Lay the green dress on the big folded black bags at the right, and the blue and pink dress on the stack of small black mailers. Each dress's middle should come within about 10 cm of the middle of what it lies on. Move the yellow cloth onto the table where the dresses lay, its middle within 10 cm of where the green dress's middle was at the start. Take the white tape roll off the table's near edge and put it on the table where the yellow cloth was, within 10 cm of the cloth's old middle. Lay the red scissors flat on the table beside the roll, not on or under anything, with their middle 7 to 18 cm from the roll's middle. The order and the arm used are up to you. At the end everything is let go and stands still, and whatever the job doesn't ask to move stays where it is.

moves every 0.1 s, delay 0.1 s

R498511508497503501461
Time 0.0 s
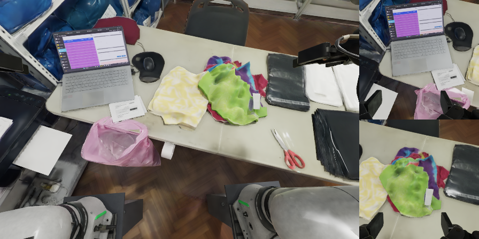C565 R592579331496588548600502505089e588533180 L404579321495587549600502506090e434532172

R495523517493507501461
R493532525491509501465
R491538532489511501475
R490539535488511502485
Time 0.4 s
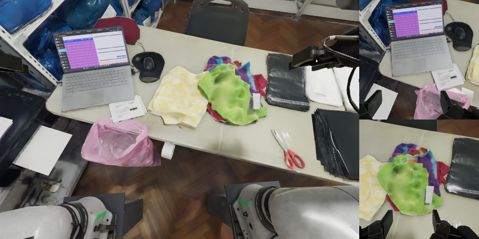C565 R591586334498590543600503499060e588528185 L404579321495587549600502506090e434532172

R491537537488512502495
R492535538488512502500
R492534539488512502500
R492534539489512502500
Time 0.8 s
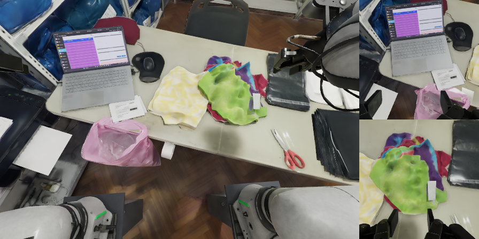C565 R588598341500595532599504488049e586515201 L404579321495587549600502506090e434532172

R492534539489512502500
R492535539489513502500
R493535539489513502500
R493536539489513502500
